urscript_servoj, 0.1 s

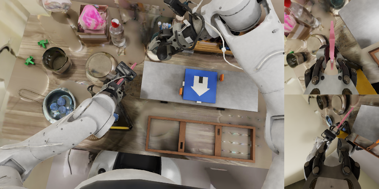R joints 2 -70 15 -61 36 35 81, 463 29 340, -25 69 -68, -1 -70 -71, 34. L joints 75 -55 -50 -127 81 18 -73, 388 141 148, 65 -10 -76, -45 -85 -28, 8. Camera 223 24 913, 17 3 -99, 18 -98 0
servoj([0.0377, -1.2254, 0.2670, -1.0598, 0.6318, 0.6034, 1.4113]) # right
rq_move(184) # right
servoj([1.3105, -0.9640, -0.8710, -2.2137, 1.4086, 0.3110, -1.2666]) # left
rq_move(237) # left

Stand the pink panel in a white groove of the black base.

servoj([0.0473, -1.2228, 0.2514, -1.0592, 0.6381, 0.6021, 1.4089]) # right
rq_move(182) # right
servoj([1.1033, -0.8447, -0.8184, -2.2474, 1.1143, 0.4490, -1.5285]) # left
rq_move(255) # left
